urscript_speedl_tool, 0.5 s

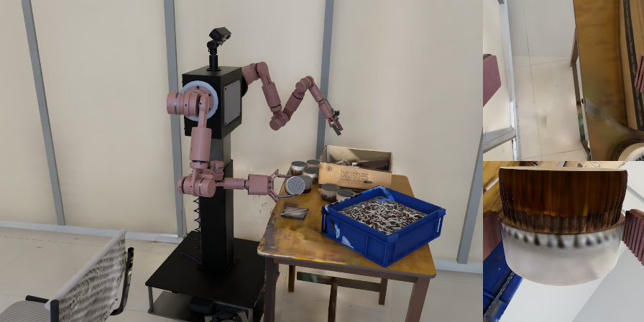R 217 749 1728, 99 9 8, 3 -82 57, 77. L 536 657 2241, 55 82 -18, -32 0 -95, 81. Base. Camera 856, 0 34 94, 100 0 0

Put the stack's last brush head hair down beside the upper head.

speedl(in_tool([0.107, 0.063, 0.049, -0.08, 0.16, -1.35]), a=5) # right
rq_move(142) # right
speedl(in_tool([0.000, 0.000, 0.000, 0.00, 0.00, 0.00]), a=5) # left
rq_move(0) # left
set_base([0.000, 0.000, 0.000])
